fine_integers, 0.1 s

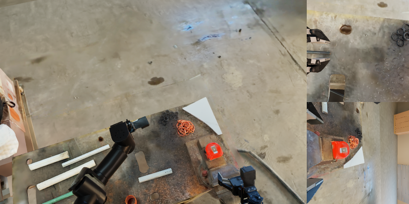R 355 -338 245, 79 19 -58, 24 -97 0, 107. L 557 127 64, 12 -10 -99, -91 -41 -7, 33. Camera 80 -5 1337, 49 1 -87, 2 -100 0
35514,-33790,24464,-26799,-3224,-13847,10660,55735,12746,6408,26089,-16926,2450,3291

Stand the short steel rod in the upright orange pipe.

35514,-33790,24464,-26799,-3224,-13847,10660,55452,12786,3852,25775,-17363,2446,3162
